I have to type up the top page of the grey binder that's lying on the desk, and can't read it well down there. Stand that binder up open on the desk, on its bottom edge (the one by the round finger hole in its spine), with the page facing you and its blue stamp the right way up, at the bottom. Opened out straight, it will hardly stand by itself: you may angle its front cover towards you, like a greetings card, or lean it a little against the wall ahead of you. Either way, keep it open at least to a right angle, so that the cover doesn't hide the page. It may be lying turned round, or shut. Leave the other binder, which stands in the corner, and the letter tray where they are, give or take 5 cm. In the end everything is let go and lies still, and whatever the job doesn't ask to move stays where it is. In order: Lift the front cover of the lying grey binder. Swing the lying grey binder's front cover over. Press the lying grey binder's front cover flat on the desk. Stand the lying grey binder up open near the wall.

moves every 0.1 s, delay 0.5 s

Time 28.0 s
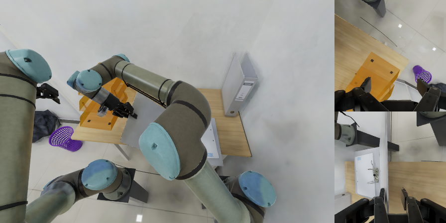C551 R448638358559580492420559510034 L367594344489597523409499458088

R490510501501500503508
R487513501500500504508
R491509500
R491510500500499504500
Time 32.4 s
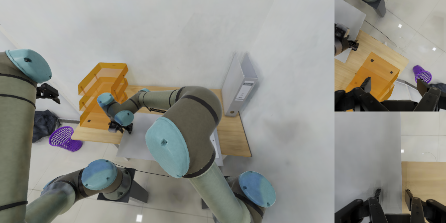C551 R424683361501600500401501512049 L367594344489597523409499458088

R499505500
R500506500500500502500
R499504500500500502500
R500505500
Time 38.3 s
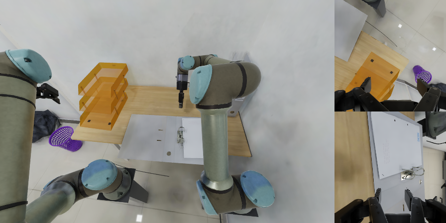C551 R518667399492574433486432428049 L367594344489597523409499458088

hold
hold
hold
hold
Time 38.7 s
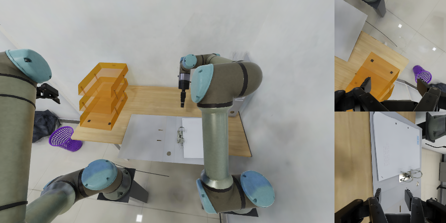C551 R520666399491572431490431429049 L367594344489597523409499458088

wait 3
L501501502
L505504509501501499500
L511509520501502498500
L518515531501503498500
L526520539500504497500
L535524546501505497500
L546528550501506496500
L557532552501507496500
L568536551500508495500
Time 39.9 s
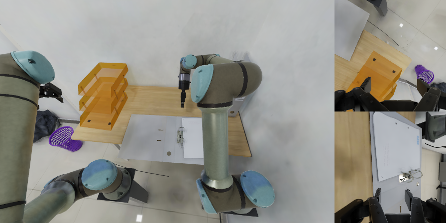C551 R520666399491572431490430429049 L370596349490597524409501459088

L579539547500508495500
L589542541499508495500
L597545531499509495500
L604547520498509494500
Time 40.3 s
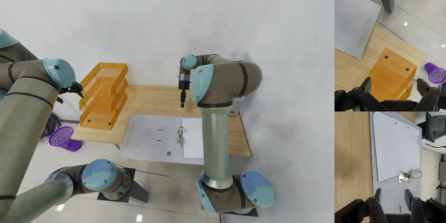C551 R520666399491572431490430429049 L383605365496597526406505465088

L609548507498510494500
L611548493497510494500
L609548479496510495500
L605548465495509495500
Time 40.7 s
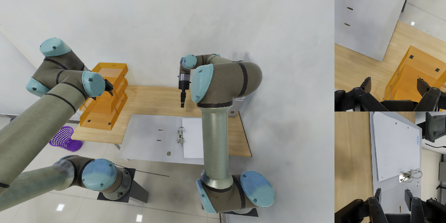C551 R520666399491572431490430429049 L413619381505597525404511475088

L598547454495509496500
L589545444495509496500
L579543437495509497500
L568540431495509497500
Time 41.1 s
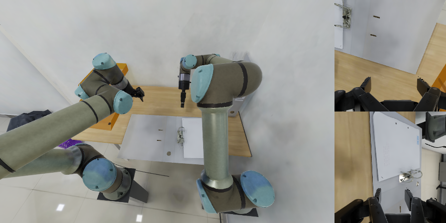C551 R520666399491572431490430429049 L452637382515597521403518487088

L557538429495509498500
L545534429495508498500
L535531432495507499500
L526526437496506499500
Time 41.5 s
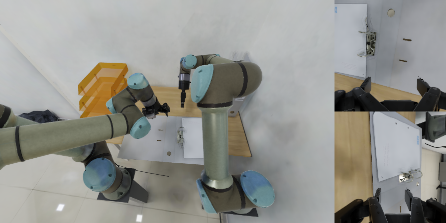C551 R520666399491572431490430429049 L487653365522597513403522496088

L519523444497506500500
L513519452497505500500
L508515461497504501500
L505511472498503500500
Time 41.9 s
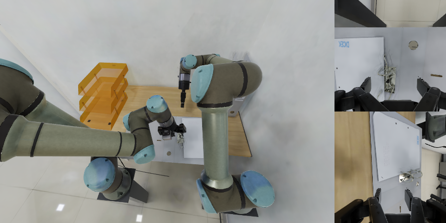C551 R520666399491572431490430429049 L507667339525597504403525505088

L502506483
L501503493
L500501498
hold
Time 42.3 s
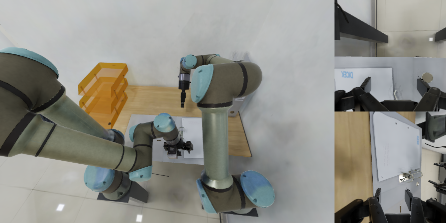C551 R520666399491572431490430429049 L514675320526597498404526511088

hold
hold
R501501499497499500500 L500505500500500500478
R501502498494499501500 L500509500500500500478
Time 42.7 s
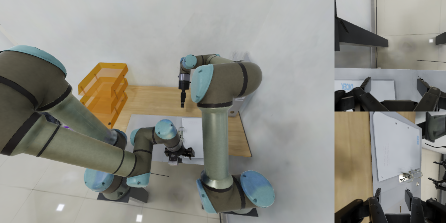C551 R520666399491572431490430429049 L514677314526597497404526513088

R501504498488499501500 L500513500500500500460
R500505497485499502500 L500513500500500500473
R500507497481499501495 L500513500500500500460
R501507496482499502495 L500512500500500500472
R501505498487499501495 L500508500500500500478
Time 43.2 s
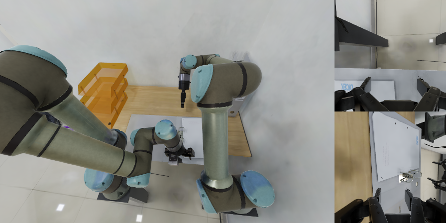C551 R520667398491570429491429430049 L515678314526597497404526513080

R501504498490499501500 L500508500500500500472
R500503499490499501500 L500508500500500500478
R500504498489499501500 L499509500500500501478
R500503499491499501500 L500508500500500501495
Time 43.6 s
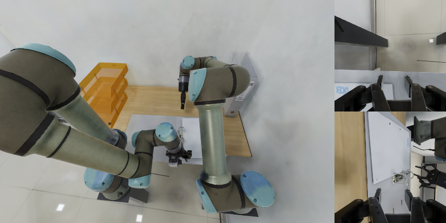C551 R520669397491555417493416446047 L515682314526597497404526513037

R500502499494500501500 L500507500
R500502500496500501500 L501506500
R500501500497500500500 L500506500
L500506500
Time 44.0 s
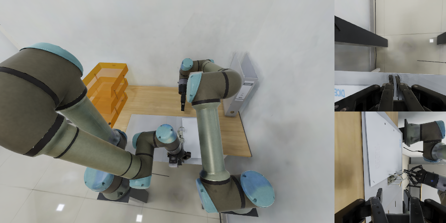C551 R521670396491541409494409459044 L515685314526597497404526513003

L500505500
L499504500
L499504500
L499504500
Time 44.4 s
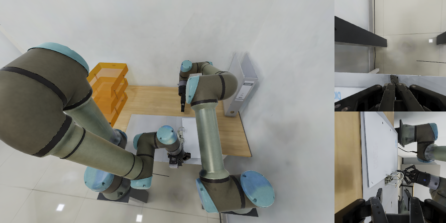C551 R521671395491534406496406467044 L515688314525597497404525513000

L499504500
L499504500
L499504500
L499504500
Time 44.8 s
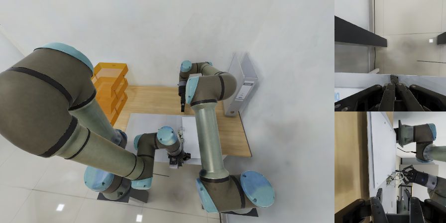C551 R521671395491533406495405468044 L515689314525597497404526513000

L499503500
L499503500
L499503500
L499504500
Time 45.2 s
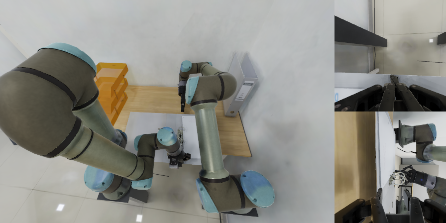C551 R521671395491533406495406468044 L515690314526597497404526513000

L499504500
L499504500
L499503501
L499503501
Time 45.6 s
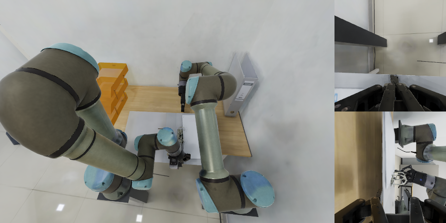C551 R521671395491533406495406468044 L515691314526597497404526513000

L499502501
hold
hold
hold
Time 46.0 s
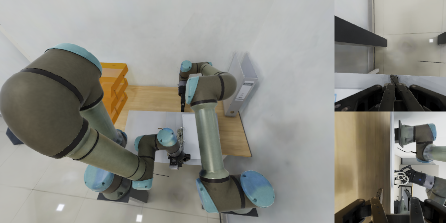C551 R521671395491533406495406468044 L515692314525597497404526513000

R500500496
R499499492501500500500
R499499488
R499498489
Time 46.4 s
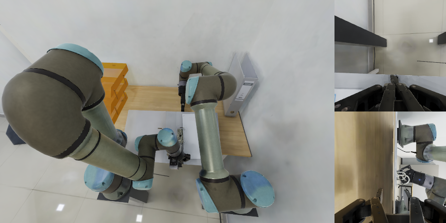C551 R521671395491533406495406468044 L515693314525597497404526513000

R499499491501500500500
R499500493
R499501493
R499501493
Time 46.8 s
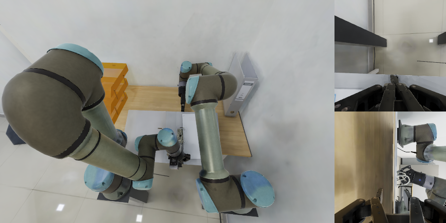C551 R521671394491533406495406467044 L515693314525597497404526513000

R499500494
R499500495
R500501495
R499501495
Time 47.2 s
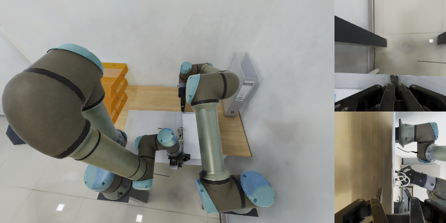C551 R520672391491534406495406466044 L515693314525597497404526513000

R499500496
R499500497
R500500497
R500500497
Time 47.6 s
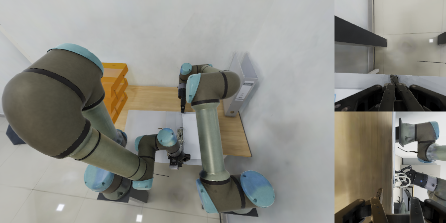C551 R520672388491534406495406466044 L515693314525597497404526513000

R500499497
R499499497
R499500497
R499500497
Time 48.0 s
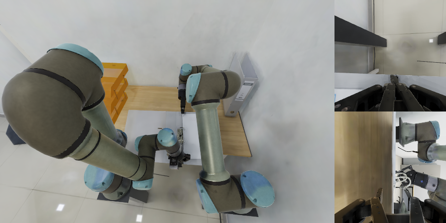C551 R520673387491534406495406466044 L515693314525597497404526513000

R500500497
R500499497
R500500497
R499500497
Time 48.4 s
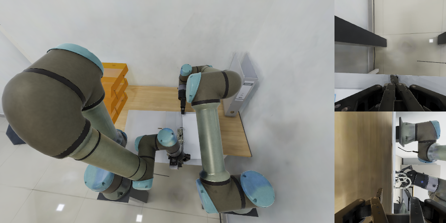C551 R520673386491534406495406466044 L515693314525597497404526513000

R499500497
R499499498
hold
hold
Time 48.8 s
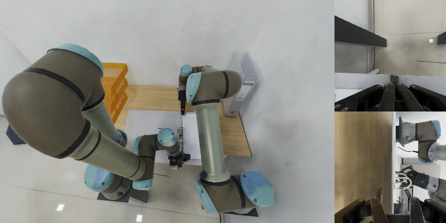C551 R520673385491534406495406466044 L515693314525597497404526513000

hold
hold
hold
hold
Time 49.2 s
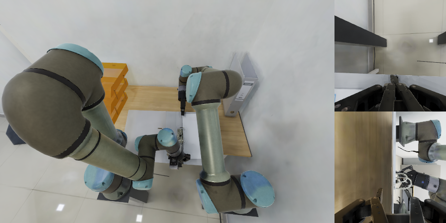C551 R520673384491534406495406466044 L515693314525597497404526513000

R500500500500500500460
R500500500500500500460
R500500500500500500460
R500500500500500500472
R500500500500500500488
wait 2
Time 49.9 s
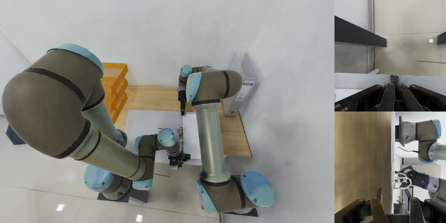C551 R520673384491534406495406466036 L515693314525597497404526513000

hold
hold
hold
hold
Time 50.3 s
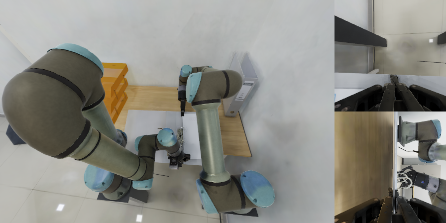C551 R519673384491534406495406466004 L515693314525597497404526513000

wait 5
R500499501 L500495498500500500514
R500498501 L500490496
R501494502502500500496 L500485494500500499507
R501492503 L501485493500500499495
R501489504503500500496 L501485493500500499508
R501490505502500500496 L500485493500500500514
R501488505503500500496 L501484492500500499536
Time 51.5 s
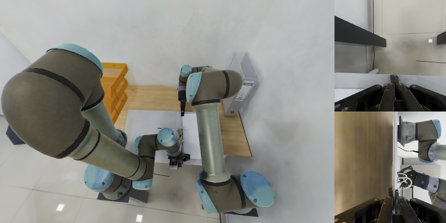C551 R519673384491534406495406466004 L514692314525597497404525513007

R501488505503500500496 L501484492500500500523
R501488504503500500496 L501485491500500499540
R501490505 L501485492499500500531
R501493503 L501489494499500499540
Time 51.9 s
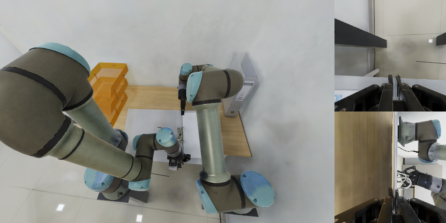C551 R520670385491536407495407464004 L514688311525597497404525513015

R501496502 L501493496500500500534
L501497498500500499521
R501499501501500500496 L501497498500500500508
L501497498
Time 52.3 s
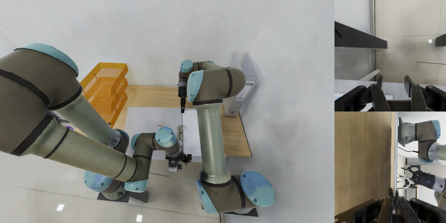C551 R520666386491539408495408461004 L514682309525597497404525513049

L501496498
R500500501 L501496498
R500499501 L501496498
L501496498
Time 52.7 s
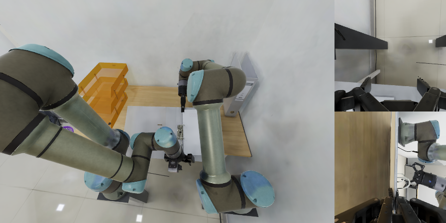C551 R520665387491540409495408460004 L514680307525597497404526513088

L502496498
L502497498
L502498498
L501498499
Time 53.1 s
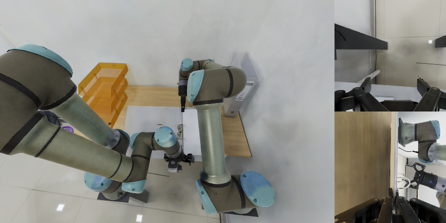C551 R520665387491540409495409460004 L513679307525597497404525513088

hold
hold
hold
hold
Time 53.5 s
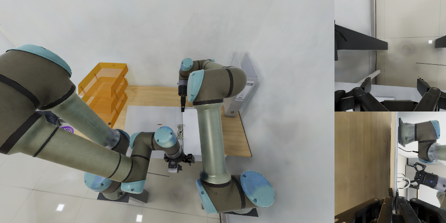C551 R520665387491541409495409460004 L514679306525597497404525513088

R500488507504500499496
R500458525512500499496
R501415543523501498496
R501380548530501498496
R503365538533502497496
R504375522529502498496
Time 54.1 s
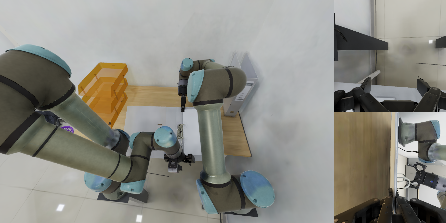C551 R520664388491541409495409459004 L514678306525597496404526513088

R503412508520502498496
R502459501509501499496
R500491499
hold
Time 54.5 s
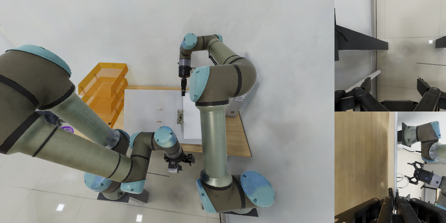C551 R520633402492565425492424435005 L514678306525597496404526513088

hold
hold
R500502505502500500496
R500506521508499499496
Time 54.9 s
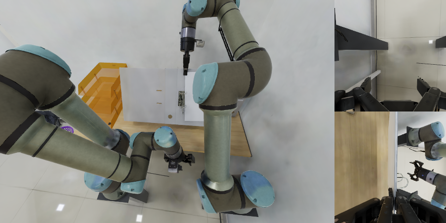C551 R522605406492581442489441420004 L514678306525597496404526513088

R501510542516499498496
R502511562523499497496
R502509575527499497496
R501503582529499497496
R500496581529500497496
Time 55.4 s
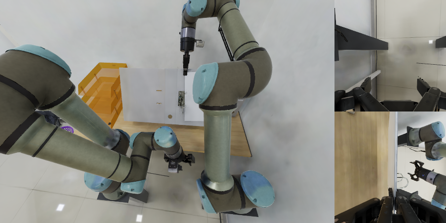C551 R521605407493582443489443419004 L514678306525597496404526513088

R500491573527501497496
R500489559522501497496
R500492538514501498496
R500497517506500499496
